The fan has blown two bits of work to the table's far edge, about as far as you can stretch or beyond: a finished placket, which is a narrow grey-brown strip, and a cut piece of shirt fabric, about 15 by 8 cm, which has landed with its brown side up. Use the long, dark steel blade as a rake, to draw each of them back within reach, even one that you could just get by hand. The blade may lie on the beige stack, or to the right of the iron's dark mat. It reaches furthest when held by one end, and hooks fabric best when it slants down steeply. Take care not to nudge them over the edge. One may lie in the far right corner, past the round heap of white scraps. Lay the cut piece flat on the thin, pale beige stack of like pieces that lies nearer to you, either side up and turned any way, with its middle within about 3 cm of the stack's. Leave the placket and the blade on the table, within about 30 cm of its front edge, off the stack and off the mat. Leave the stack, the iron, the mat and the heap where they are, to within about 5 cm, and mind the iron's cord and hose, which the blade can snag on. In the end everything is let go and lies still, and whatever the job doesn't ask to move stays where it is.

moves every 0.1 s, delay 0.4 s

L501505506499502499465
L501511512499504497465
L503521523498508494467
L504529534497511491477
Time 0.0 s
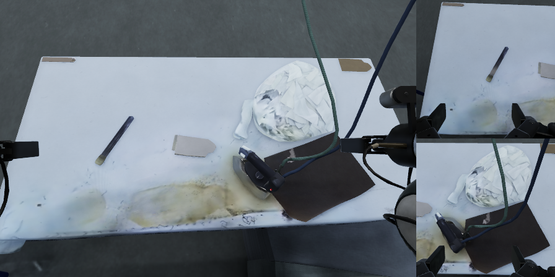C562 R593624316497589546600500507089e591573166 L415623305499589546600497508089e444571159

L508540547496515487487
L509547558495518485500
L508553567494520484500
L506557572493521484500
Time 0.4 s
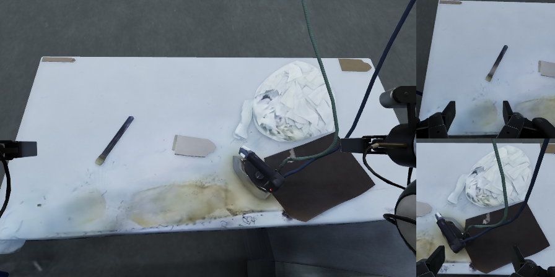C562 R593624316497589546600500507089e591573166 L415626307502589545600496505063e442568162

L503561574493521485500
L501563575495521487500
L499568571500518491500
L498572565505517493500
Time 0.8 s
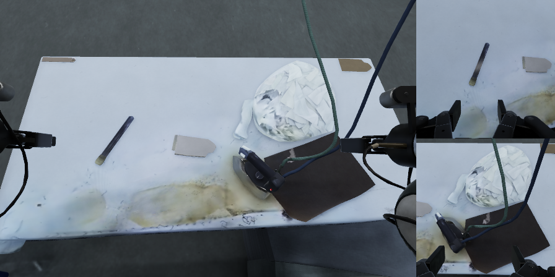C562 R593624316497589546600500507089e591573166 L419642322526589538596478486054e428554185

L499577551514513497500
L499577538519509499500
L497558525517506502500
L495551513520501505500
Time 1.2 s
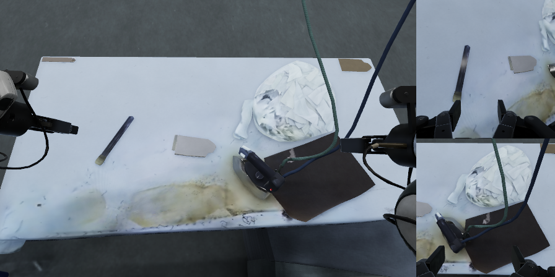C562 R593624316497589546600500507089e591573166 L421658337544585530589465471054e421547215

L495531508517500505500
L498531503521497505500
L499524498516498504500
L500533492521496505500
